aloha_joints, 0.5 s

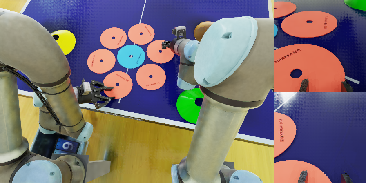R joints 88 -54 121 -202 -79 -188, 660 -137 31, 70 17 -70, 21 -98 -3, 47. L joints 73 -45 152 -240 -130 -141, 363 153 12, 29 -77 -57, -94 -34 -3, 45. Camera 79 -2 756, 37 4 -93, 4 -100 -2
[1.275, -0.790, 2.661, -4.183, -2.273, -2.464, 0.51, 1.544, -0.939, 2.112, -3.533, -1.380, -3.277, 0.53]

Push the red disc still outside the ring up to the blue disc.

[1.252, -0.801, 2.631, -4.161, -2.252, -2.494, 0.52, 1.496, -1.218, 2.213, -3.360, -1.583, -3.079, 0.99]
